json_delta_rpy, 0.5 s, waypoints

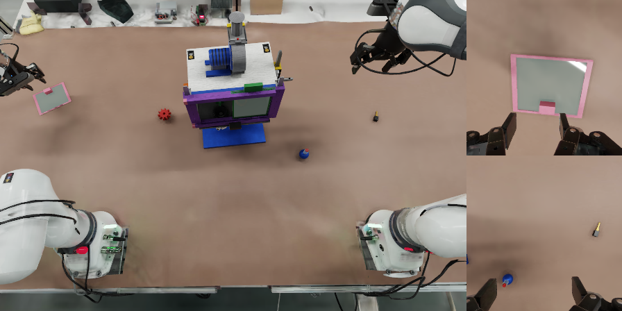R 442 -388 333, 1 0 -100, 1 -100 0, 86. L 580 846 103, 24 6 -97, -57 82 -9, 53. Camera -51 23 935, 35 0 -94, 0 -100 -1

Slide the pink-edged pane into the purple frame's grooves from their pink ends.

{"right": {"position": {"x": 3.8, "y": 0.4, "z": -0.7}, "rotation": {"roll": 0.1, "pitch": 0.3, "yaw": 0.1}}, "left": {"position": {"x": 12.0, "y": 12.0, "z": -10.0}, "rotation": {"roll": 4.3, "pitch": 1.1, "yaw": -3.8}}}
